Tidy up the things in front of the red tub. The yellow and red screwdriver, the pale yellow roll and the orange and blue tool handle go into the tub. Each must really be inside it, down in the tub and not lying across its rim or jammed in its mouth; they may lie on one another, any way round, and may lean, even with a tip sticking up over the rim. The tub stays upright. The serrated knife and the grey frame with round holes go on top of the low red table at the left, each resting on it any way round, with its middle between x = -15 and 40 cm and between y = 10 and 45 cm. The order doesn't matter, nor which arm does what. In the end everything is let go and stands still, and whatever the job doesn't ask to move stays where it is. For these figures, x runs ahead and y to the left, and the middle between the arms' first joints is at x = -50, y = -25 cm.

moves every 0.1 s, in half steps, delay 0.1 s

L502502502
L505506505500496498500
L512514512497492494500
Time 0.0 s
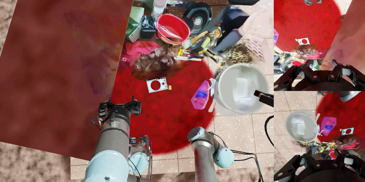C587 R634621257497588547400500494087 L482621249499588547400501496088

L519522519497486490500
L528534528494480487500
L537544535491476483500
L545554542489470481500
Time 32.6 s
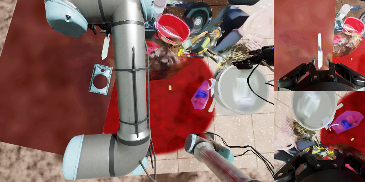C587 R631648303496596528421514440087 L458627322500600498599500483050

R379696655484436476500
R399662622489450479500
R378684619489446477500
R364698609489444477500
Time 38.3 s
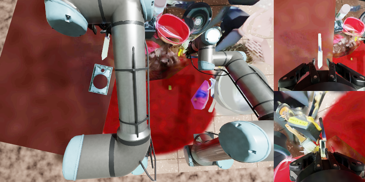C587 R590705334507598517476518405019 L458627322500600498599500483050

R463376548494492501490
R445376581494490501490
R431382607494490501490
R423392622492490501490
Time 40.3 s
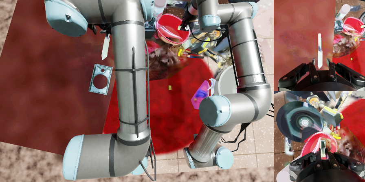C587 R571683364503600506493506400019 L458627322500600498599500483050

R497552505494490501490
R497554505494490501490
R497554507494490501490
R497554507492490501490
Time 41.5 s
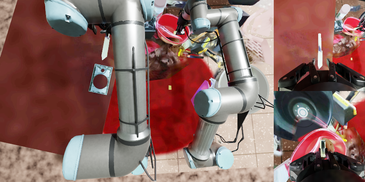C587 R570700366502600499505499400019 L458627322500600498599500483050

R496552503496494501490
R496552503496494501490
R496554503
R496556503
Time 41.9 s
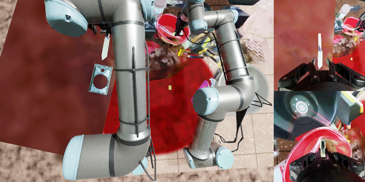C587 R570705367502600498508497400019 L458627322500600498599500483050

R496556503
R496556503
R496556501
R496548501
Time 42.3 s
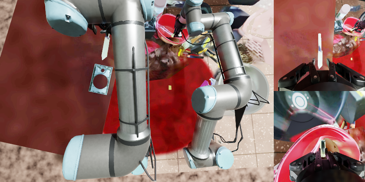C587 R570711367502600497508497400019 L458627322500600498599500483050

R498540498
R498528498498500500518
R498520498498500500518
R498512498498500500518
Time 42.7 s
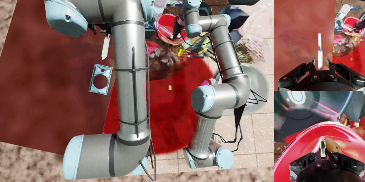C587 R570715367502600497508497400019 L458627322500600498599500483050

R498506498500500500518
R499474496500500500517
R501444494
R513400478501500492500
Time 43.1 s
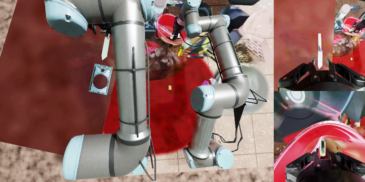C587 R570715367502600497508497400037 L458627322500600498599500483050

R521362465502500486500
R538346440506500471500
R547340420508500458500
R540380431507500465500
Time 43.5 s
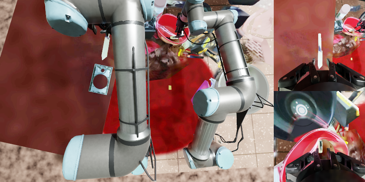C587 R573698363510599498508497400037 L458627322500600498599500483050

R546386416506500461500
R553392403506500461500
R557396393507500463522
R560400384505500465522
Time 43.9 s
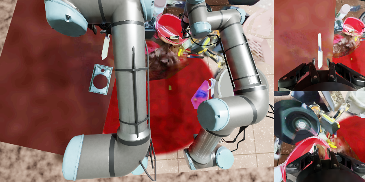C587 R578686354524597501508499400037 L458627322500600498599500483050

R547424406504500475522
R534446430502500484522
R520468457501500492513
R511484476
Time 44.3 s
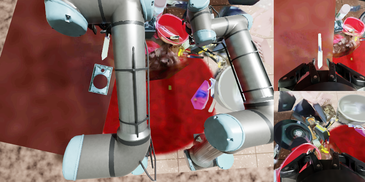C587 R584675342536593503508500400059 L458627322500600498599500483050

R504492487
R501496494
R501498496
hold
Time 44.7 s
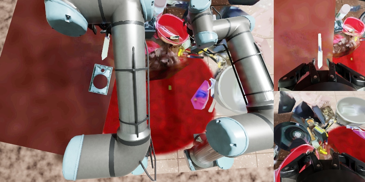C587 R585674340536593503508500400059 L458627322500600498599500483050

hold
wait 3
R504518499
R515558490502500498500
R530612473501498496500
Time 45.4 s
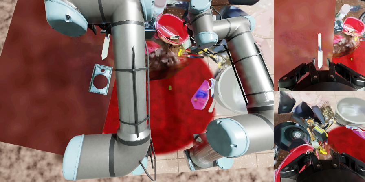C587 R585675340536593503508500400059 L458627322500600498599500483050

R550660452501498494500
R561690430501498492500
R564690416501498492500
R555658421501500494500
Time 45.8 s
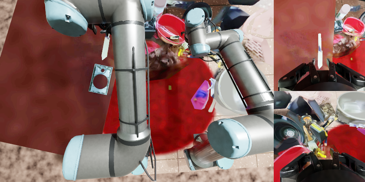C587 R590691336538592504509500400059 L458627322500600498599500483050

R540608440
R525564462
R513532480
R507516491
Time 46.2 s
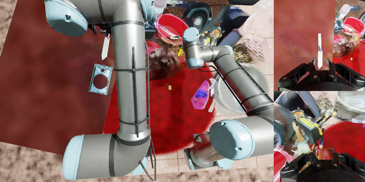C587 R595707328540591504508501400059 L458627322500600498599500483050

R503506495
R502502498
hold
hold
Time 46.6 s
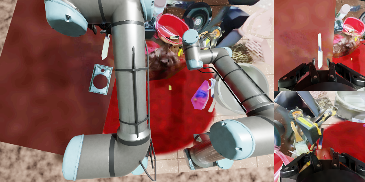C587 R595708327540591504508501400059 L458627322500600498599500483050

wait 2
R504510501
R508522503
R511532504
R515542504498502500500
R516546502
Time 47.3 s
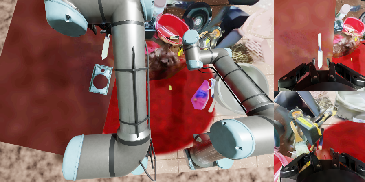C587 R597710327540591504508501400059 L458627322500600498599500483050

R516548502
R518548501
R518550501
R514542500
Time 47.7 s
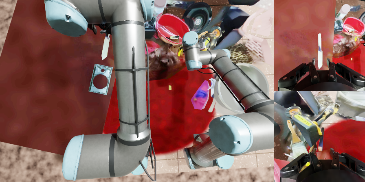C587 R599715328540591503508500400059 L458627322500600498599500483050

R512536500
R508526499500500500460
R504518499500500500460
R502512498500500500460
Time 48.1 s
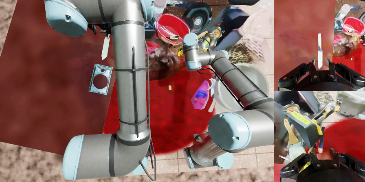C587 R600718328540591503508500400059 L458627322500600498599500483050

R500508498
R500506498498500500460
R500506498498500500465
R499494494498500500478
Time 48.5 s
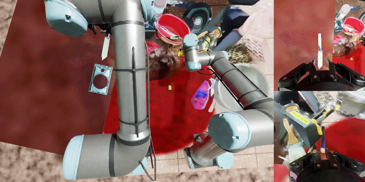C587 R600719328540591504508501400021 L458627322500600498599500483050

R499484490498500500478
R490456475500500500478
R483430464
R481428466
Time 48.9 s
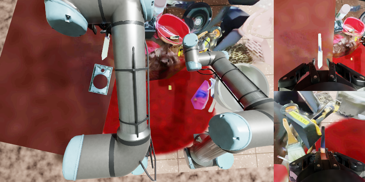C587 R600716326540591503508500400021 L458627322500600498599500483050

R482438470
R487458480
R492474487
R495484493
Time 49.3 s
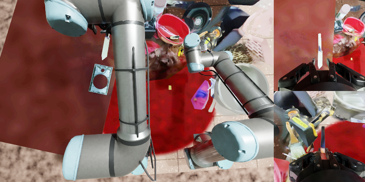C587 R598710323540591503508500400021 L458627322500600498599500483050

R495490497
R498494498
hold
hold
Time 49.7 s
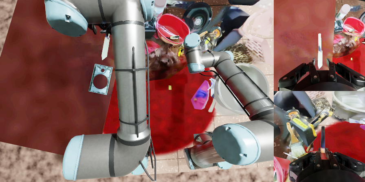C587 R598708322540591503508500400021 L458627322500600498599500483050

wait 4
R512482484
R523462464
R531428449500502500490
R537402438500502502490
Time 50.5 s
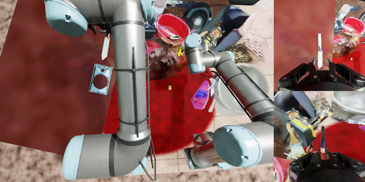C587 R599706320540591504508500400021 L458627322500600498599500483050

R519386461503504504490
R500378488503504506490
R466380533505506507490
R440382573507508507490
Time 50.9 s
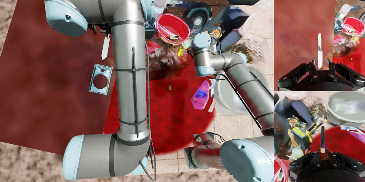C587 R601694316540592503506501400021 L458627322500600498599500483050

R420386603507508509490
R408392619509510509490
R427420594507508507490
R423420596507508507490
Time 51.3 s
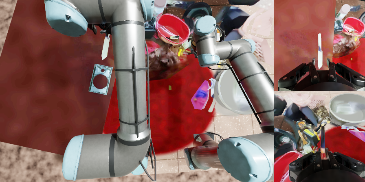C587 R592679328536593506502505400021 L458627322500600498599500483050

R420420601507508509490
R411412612508508511490
R405406623510510511490
R425426596507508509490
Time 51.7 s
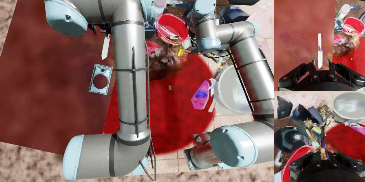C587 R584670339534594507499508400021 L458627322500600498599500483050

R432432587507508509490
R437438580505508507490
R445452569505508509490
R452464560505508509490
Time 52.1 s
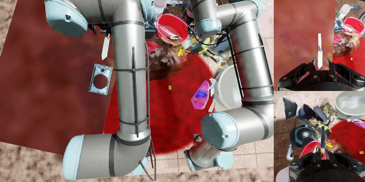C587 R574660352530595509495511401021 L458627322500600498599500483050

R459476549507508509490
R462484542507508509490
R465488539507508509490
R465490539507508509490
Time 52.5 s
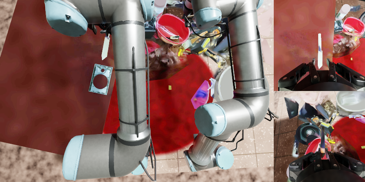C587 R569657358527596511491514401021 L458627322500600498599500483050

R472492532505506507490
R474504530507506507490
R474514528507506507490
R474522528507508509490
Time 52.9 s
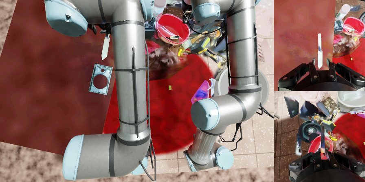C587 R566657362524596513488517402021 L458627322500600498599500483050

R474526528507508509490
R474530526507508509490
R475534526507508509490
R475536526507508509490
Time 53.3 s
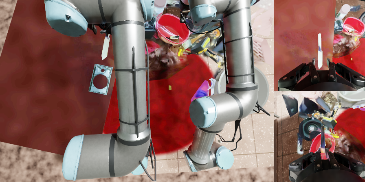C587 R563659365522596516484519403021 L458627322500600498599500483050

R475538526507508509490
R475540526507508509490
R475538524507508509490
R475538524507508509490
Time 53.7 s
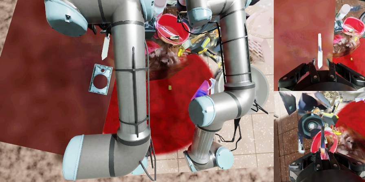C587 R560664369518597519480522405021 L458627322500600498599500483050

R475538524507508509490
R475538526507508509490
R475538526507508507490
R475538526505508507490
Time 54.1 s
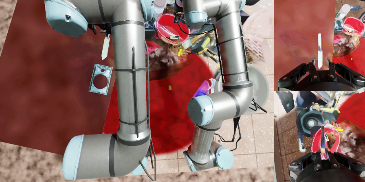C587 R558668372515597521476524406021 L458627322500600498599500483050

R475538526505508507490
R475536526505508507490
R475534526505506507490
R475536524505506507490
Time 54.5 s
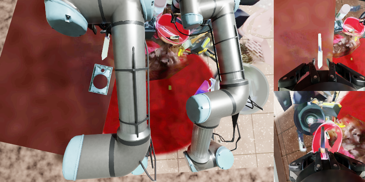C587 R555672375514596523473526407021 L458627322500600498599500483050

R475536526505506507490
R475536526505506505490
R477536526505506505490
R479538523505504503490
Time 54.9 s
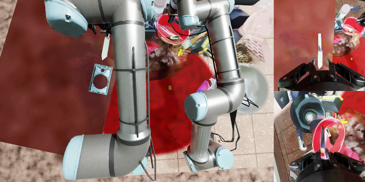C587 R552676378511596525469527409021 L458627322500600498599500483050

R481540521
R483544519
R484544516
R490546514
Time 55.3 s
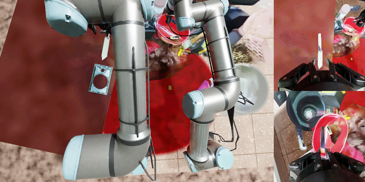C587 R550680380511596526468528410021 L458627322500600498599500483050

R494546511
R497548508
R501548504
R502552502
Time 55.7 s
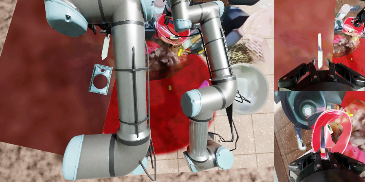C587 R549685382511596526468528410021 L458627322500600498599500483050

R504552501
R506552501
R506548501
R506548501
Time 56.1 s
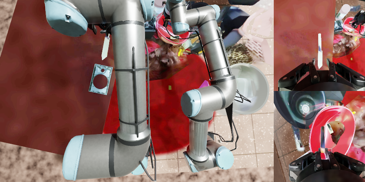C587 R550692382511596526468528410021 L458627322500600498599500483050

R506548501
R506550501
R508550501
R508552501
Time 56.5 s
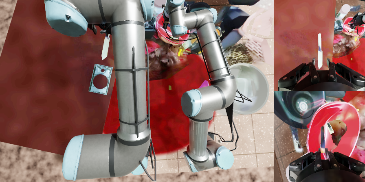C587 R550698382511596526468528410021 L458627322500600498599500483050

R508552501
R506544501
R504536501
R502524502500500500514
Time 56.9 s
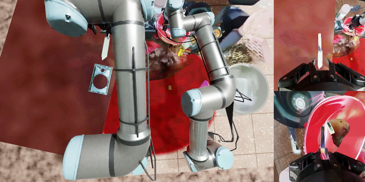C587 R551703383511596526468528410021 L458627322500600498599500483050

R502516500500500500514
R502508500500500500514
R502504498498500500514
R501472494498500500513
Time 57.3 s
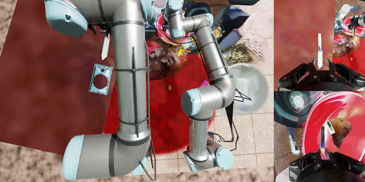C587 R551704383511596526468528410028 L458627322500600498599500483050

R501444490
R502400475
R505360465
R509338448
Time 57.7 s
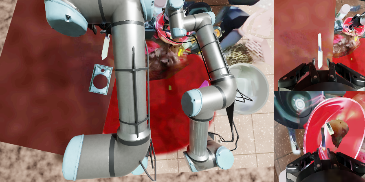C587 R552698381511596525468528409035 L458627322500600498599500483050

R512328433
R510368442
R510370430
R512370419
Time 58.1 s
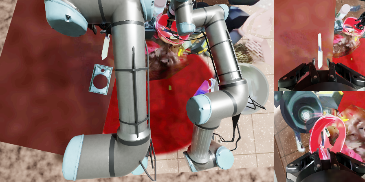C587 R553681375511596526468528409035 L458627322500600498599500483050

R514364401
R515358385500498500500
R511390407
R511394397
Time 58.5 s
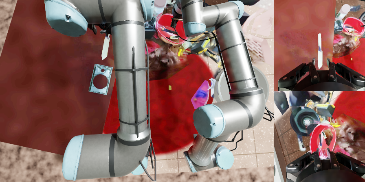C587 R555664363511596526468528409035 L458627322500600498599500483050

R510396389
R509392371
R507386357
R506412386500498500515
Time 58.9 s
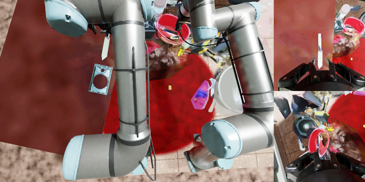C587 R556653352511596526468528409035 L458627322500600498599500483050

R504420390500498500515
R504428392500500500515
R503442413500500500515
R502456431500500500506
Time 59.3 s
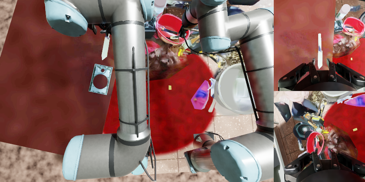C587 R557642336510596526469528409049 L458627322500600498599500483050

R502472455
R500484474
R500490486
R499494492
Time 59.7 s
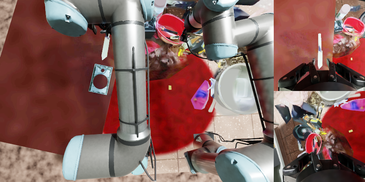C587 R557639332510596526469528409049 L458627322500600498599500483050

R499496496
hold
hold
hold
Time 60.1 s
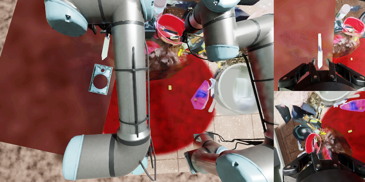C587 R557638331510596526469528409049 L458627322500600498599500483050

hold
R501502504
R503510506500494500500
R505520507498488498500
R510534511495480497500
R514550512493470493500
R518566515491462491500
R523578517488454490500
